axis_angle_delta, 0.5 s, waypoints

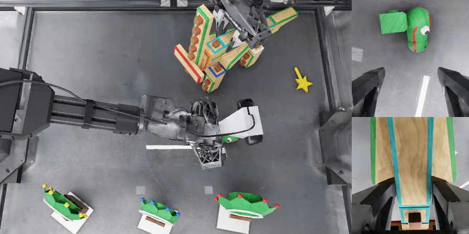R 229 -118 141, -20 27 -94, -82 -57 1, 31. L 21 -93 66, 18 -27 -95, -97 -18 -13, 56. Camera -156 -1 806, 29 0 -96, 0 -100 0

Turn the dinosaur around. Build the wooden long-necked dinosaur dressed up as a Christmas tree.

right position: -0.2 0.6 -0.1; rotation: 0.52 -0.23 0.82 0.8; gripper: 0.0
left position: -0.9 -0.3 0.7; rotation: -0.50 -0.29 -0.81 2.0; gripper: 5.7
